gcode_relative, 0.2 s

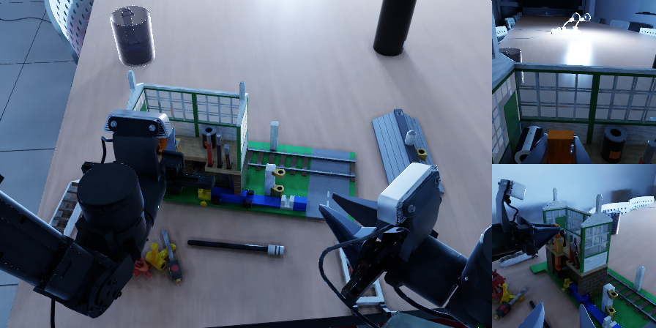R 302 -92 160, 71 71 0, 71 -71 -3, 22. L 456 121 134, 98 -18 0, -18 -98 0, 16. Camera -55 22 601, 70 -2 -72, -3 -100 0

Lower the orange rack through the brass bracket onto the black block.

T1 G91 G1 X0.0 Y0.0 Z0.0 A0.0 B0.0 C0.0 S22.0
T2 G91 G1 X0.0 Y-0.6 Z-1.7 A0.0 B0.0 C0.0 S0.0
